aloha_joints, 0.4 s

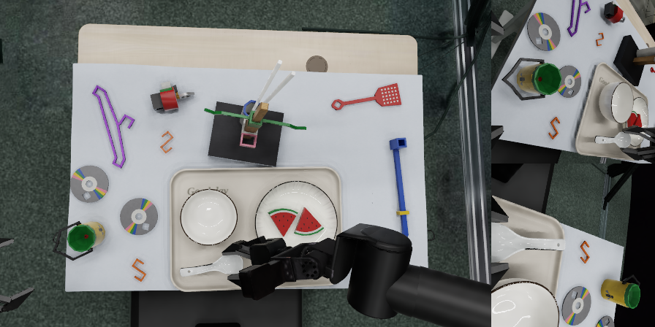R joints -28 -52 89 -114 -10 16 24, 141 -24 74, -16 68 -71, 98 22 -1, 42. L joints 22 91 -54 -92 31 -40 -10, 152 361 123, 29 -66 -69, -92 -40 1, 86. Camera 298 16 867, 6 -8 -100, 1 -100 8
[0.384, 1.593, -0.951, -1.609, 0.548, -0.704, -0.179, 0.81, -0.497, -0.906, 1.555, -1.982, -0.168, 0.278, 0.424, 0.40]

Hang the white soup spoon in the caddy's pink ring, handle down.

[0.318, 1.268, -0.906, -1.258, 0.546, -0.906, -0.384, 0.82, -0.663, -0.970, 1.615, -2.146, 0.117, 0.326, 0.578, 0.00]
